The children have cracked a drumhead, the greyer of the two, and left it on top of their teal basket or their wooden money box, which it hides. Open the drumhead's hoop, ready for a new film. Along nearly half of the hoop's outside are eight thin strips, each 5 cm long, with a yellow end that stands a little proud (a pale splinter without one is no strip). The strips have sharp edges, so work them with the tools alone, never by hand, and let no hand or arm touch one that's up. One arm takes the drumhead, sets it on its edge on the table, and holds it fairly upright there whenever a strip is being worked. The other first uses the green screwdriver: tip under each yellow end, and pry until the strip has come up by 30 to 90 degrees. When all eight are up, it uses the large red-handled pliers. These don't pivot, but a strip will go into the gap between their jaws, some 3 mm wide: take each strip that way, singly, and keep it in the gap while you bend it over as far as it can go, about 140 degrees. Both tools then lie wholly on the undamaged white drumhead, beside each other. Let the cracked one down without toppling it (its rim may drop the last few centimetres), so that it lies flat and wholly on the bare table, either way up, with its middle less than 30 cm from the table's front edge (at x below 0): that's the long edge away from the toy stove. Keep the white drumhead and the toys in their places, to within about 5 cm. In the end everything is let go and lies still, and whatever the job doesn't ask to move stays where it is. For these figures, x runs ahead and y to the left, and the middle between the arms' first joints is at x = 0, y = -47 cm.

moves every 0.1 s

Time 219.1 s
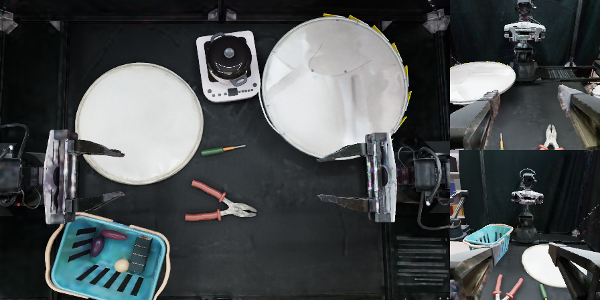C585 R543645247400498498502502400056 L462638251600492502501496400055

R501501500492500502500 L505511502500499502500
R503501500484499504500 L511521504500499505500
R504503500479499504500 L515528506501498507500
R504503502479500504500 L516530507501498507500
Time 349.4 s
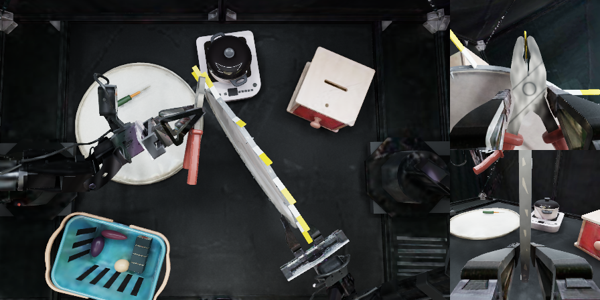C585 R535683230447513584416502446010 L493644281584498554520409464033

L503497506
L503497507
L502497505
L500499503
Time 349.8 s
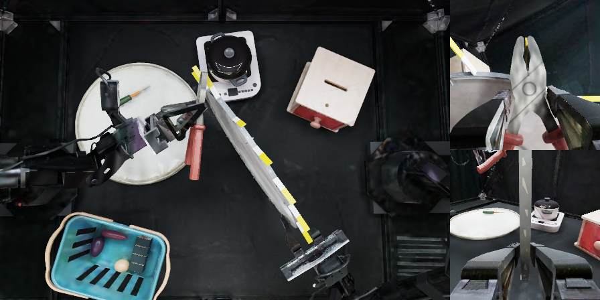C585 R535683230447513584416502446010 L494644283584498554521409465033

hold
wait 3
L500500500507500504490
L500498499514501508490
L500499499518501511490
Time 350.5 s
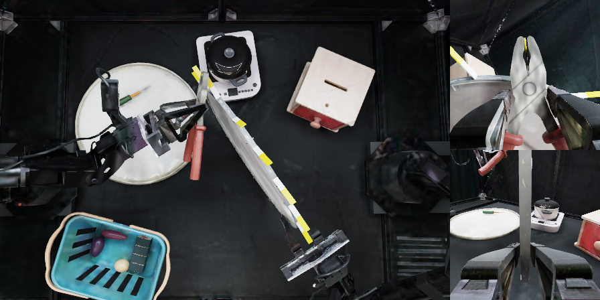C585 R535683230447513584416502447010 L494644283585498553525413458033

L500497499519500511490
L500494498520500510490
L500495498519500510490
L501494497519500510490
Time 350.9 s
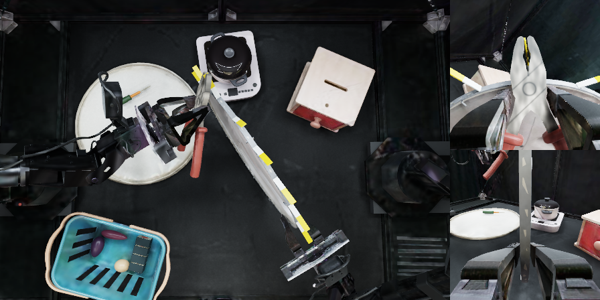C585 R535683230447513584416502447010 L495644283585499553538433436033

L501494497518500510490
L501494496518501510490
L501494496519501510490
L500495496519500510490
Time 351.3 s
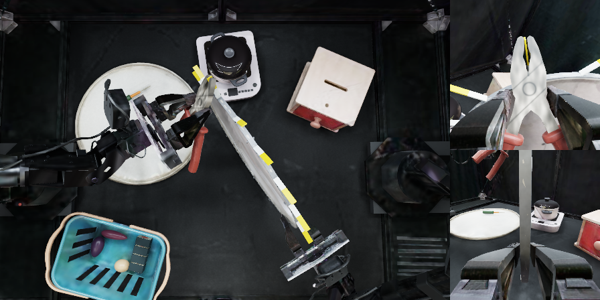C585 R535683230447513584415502447010 L495643283585499552547456423033

L500494496519500510490
L500495496518500510490
L501496495518501510490
L501494495518501509490
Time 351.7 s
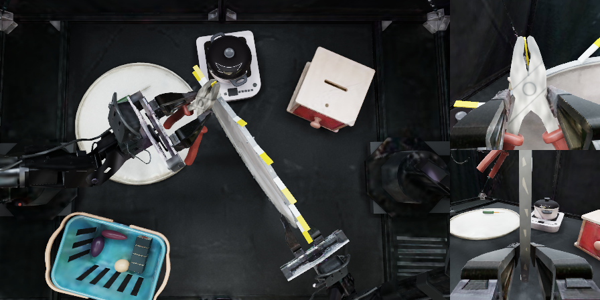C585 R535683230447513584415502447010 L495643283585500552551483416033

L501496494518501510490
L502495494519501510490
L502497494518500510490
L502497493517501509490
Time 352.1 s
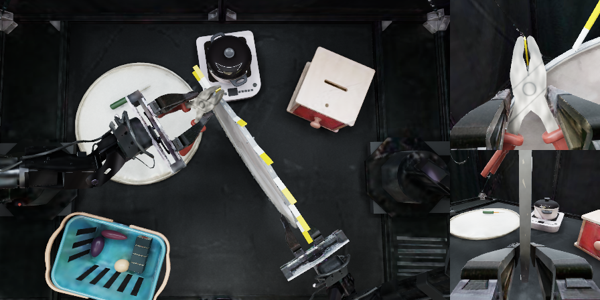C585 R535683230447513584415502447010 L495643282586500552552508415033

L502497493517501509490
L502499494511501506490
L502499494504501502490
L500499495500501499490
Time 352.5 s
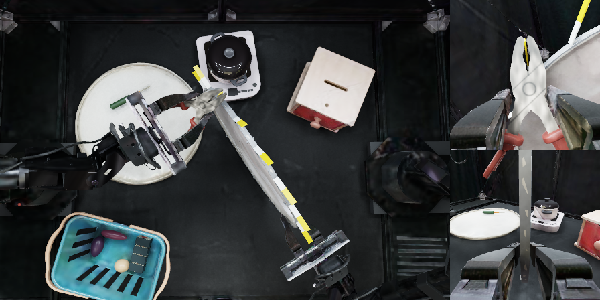C585 R535683230447513584415502447010 L495642282585500552551523417033

L498499495498501498490
L494501495498501498490
L492503494
L488505492
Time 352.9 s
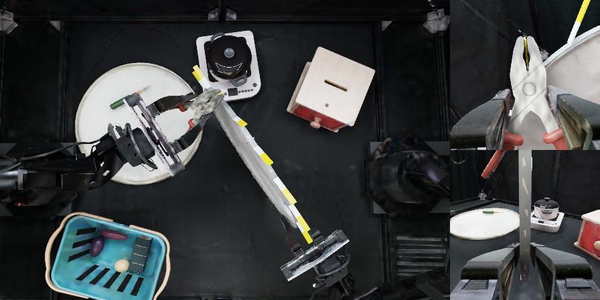C585 R535683230447513584415502447010 L494643281586499552551521416033

L486505490
L483504488
L481504488
L486504490482501491490
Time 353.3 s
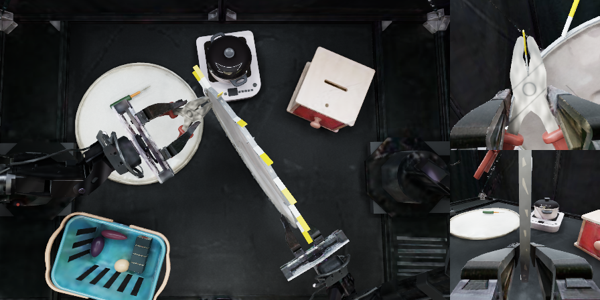C585 R535683230447513584415502447010 L489643278586499551551516416033

L492504495464501481490
L496504497455501475490
L498504497454501475490
L498504497454501475490
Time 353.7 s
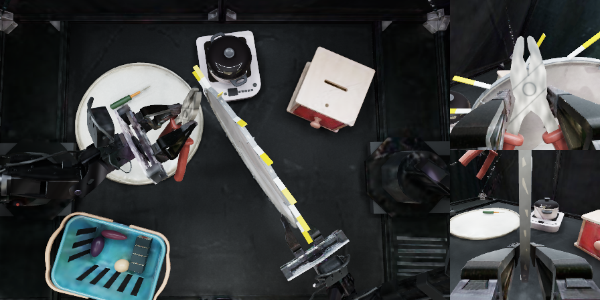C585 R535683230447513584415502447010 L489643278585499552546454424033

L498504498454501475490
L498504498454501474490
L498504497454501475490
L495515506465501481490
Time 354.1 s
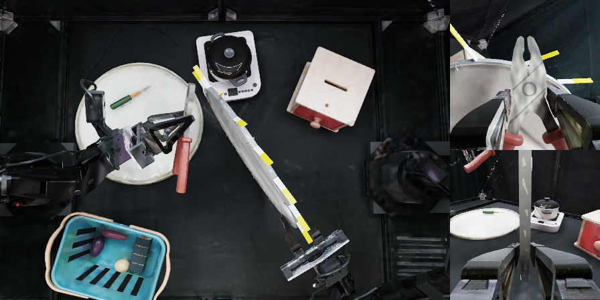C585 R535683230447513584415502447010 L489643277585499552520408466033

L493521512477500487490
L493521513489500494490
L494520512493499496490
L494519510493500496490
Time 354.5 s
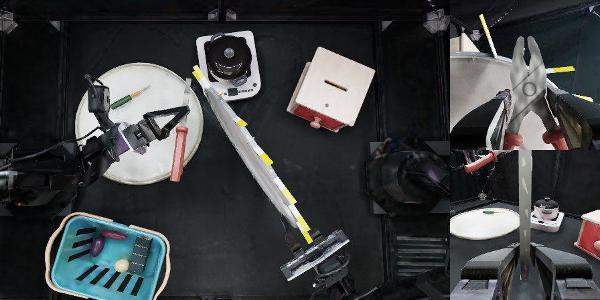C585 R535683230447513584415502447010 L487648281585498553508402483033

L495518509493500496490
L495517509494500497490
L495515507496499498490
L495513506497499499490
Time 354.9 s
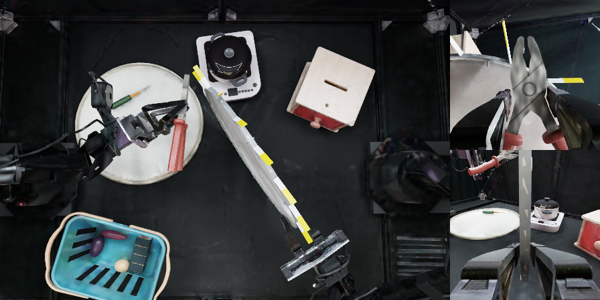C585 R535683230447513584415502447010 L486652284584497553502400492033

L495512505496500499490
L495512505496500499490
L495513506496499499490
L496511504
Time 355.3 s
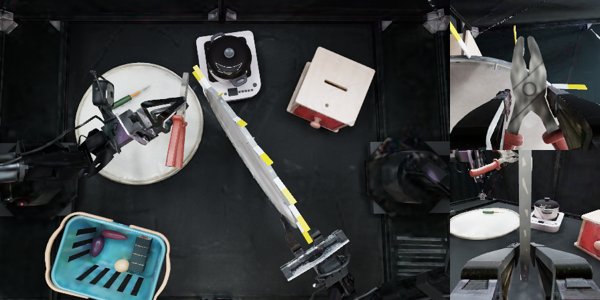C585 R535683230447513584415502447010 L485654286584497554498400497033

L497509501
L497507500
L496507500
L497506500
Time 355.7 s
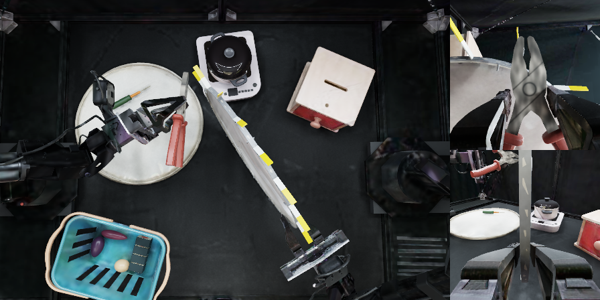C585 R535683230447513584415502447010 L485655286584497554498400497033

L497506500
L498505500
L499502500
hold
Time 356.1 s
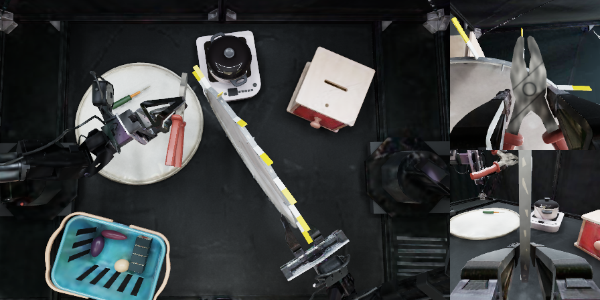C585 R535683230447513584415502447010 L485656286584498554499400497033

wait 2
L502501501
L505500502499500499490
L505499503
L507497505
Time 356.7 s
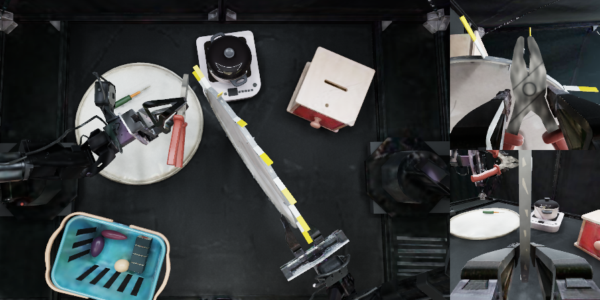C585 R535683230447513584415502447010 L485658287584499554500400499033

L508494506
L507493505
L505494503
L503495502
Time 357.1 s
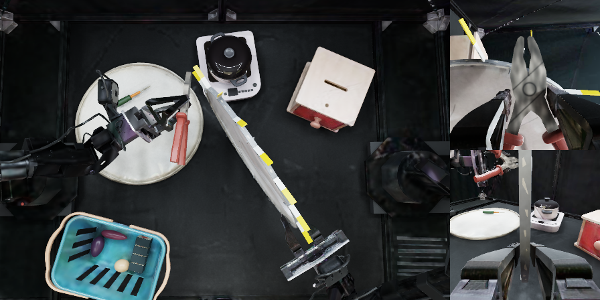C585 R535683230447513584415502447010 L486658288584499554500400499033

L502494501
L502494501
L502494501
L502494501
L502496501
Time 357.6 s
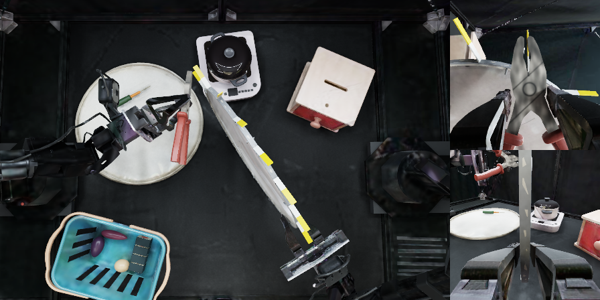C585 R535683230447513584415502447010 L487657288584498554499400499033

L501498501
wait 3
L501500501
L502500502
L503499503
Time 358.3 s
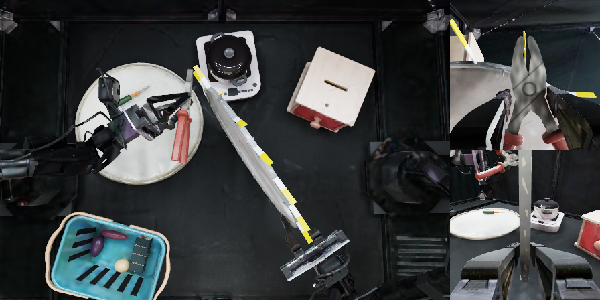C585 R535683230447513584416502447010 L488656288584498554498400498033

L504501503500501500490
L504501504
L504501505
L505501505
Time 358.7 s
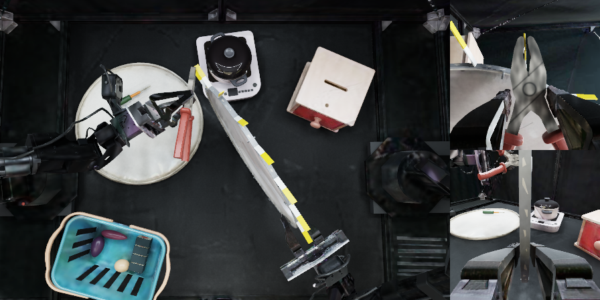C585 R535683230447513584415502447010 L489656290584498554498400498033

L504500507
L503500504
L501500502
L501501500
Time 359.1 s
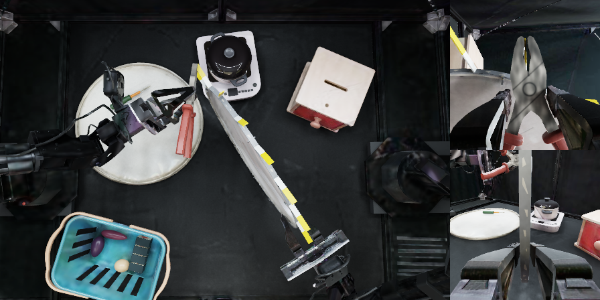C585 R535683230447513584415502447010 L489656291584498554498400498033

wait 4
L496500498
L493500496
L490500494
L488501492
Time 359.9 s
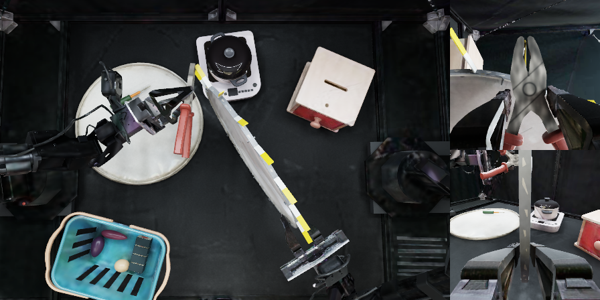C585 R535683230447513584415502447010 L488656291584497554498400499033

L490501493
L491502493
L491504493
L491503492
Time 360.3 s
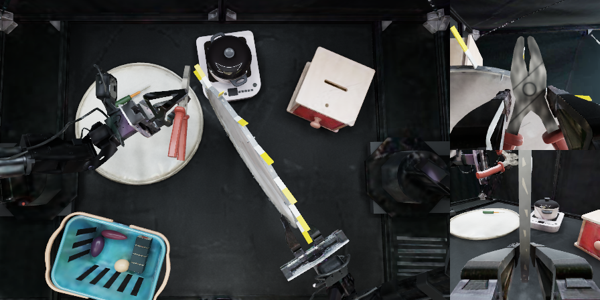C585 R535683230447513584416502447010 L486655290584497554497400499033

L492503493
L492504493
L494503494
L496504496
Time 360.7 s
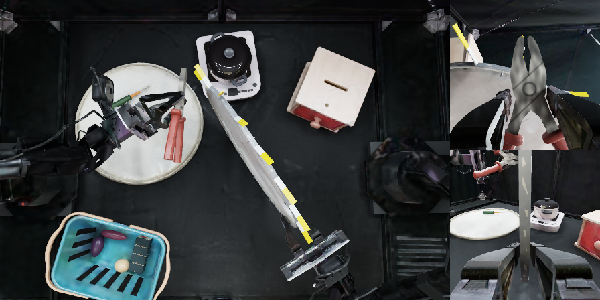C585 R535683230447513584416502447010 L484655289584497554497400499033

L496504496
L497503497
L497504497
L497504497
L498502497
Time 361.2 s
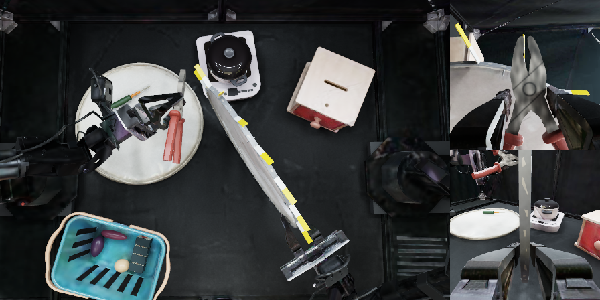C585 R535683230447513584416502447010 L484656288584497554498400499033

L499502497
L500502499
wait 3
L503500501
L506500501
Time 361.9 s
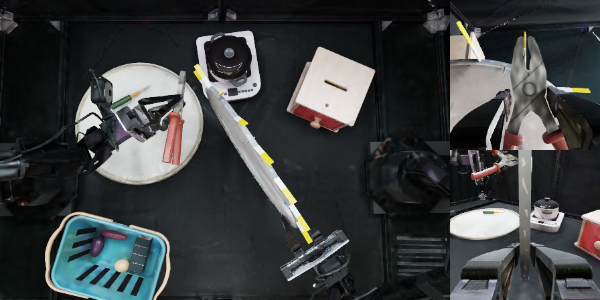C585 R535683230447513584416502447010 L484656288584498554498400499033

L508501502501500501490
L510497503
L512496503
L511496502
